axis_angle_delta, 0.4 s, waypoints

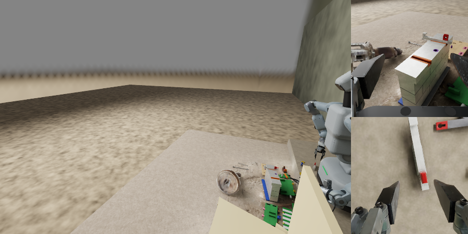R -24 -481 205, 7 19 -98, 93 -38 -1, 45. L 289 285 341, 69 -71 -16, -72 -69 -6, 81. Camera 602 1836 1219, 44 -86 -28, -89 -45 0

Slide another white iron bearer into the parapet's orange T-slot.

right position: 0.6 -2.7 -0.2; rotation: 0.34 -0.13 0.93 9.3; gripper: 4.5
left gripper: 8.0
